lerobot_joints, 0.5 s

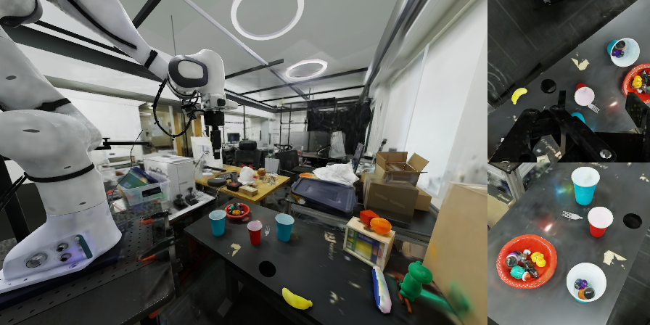R joints -6 -25 -4 -147 -1 123 10, 394 -69 473, 0 1 -100, 34 94 1, 69. Camera 175 -564 559, 57 80 -21, 81 -58 -1
{"j1.pos": -6.2, "j2.pos": -25.4, "j3.pos": -3.8, "j4.pos": -147.2, "j5.pos": -1.5, "j6.pos": 122.7, "j7.pos": 9.7, "grip.pos": 80}

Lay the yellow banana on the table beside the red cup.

{"j1.pos": -13.5, "j2.pos": 0.9, "j3.pos": -9.0, "j4.pos": -142.1, "j5.pos": -0.4, "j6.pos": 143.7, "j7.pos": 23.5, "grip.pos": 81}
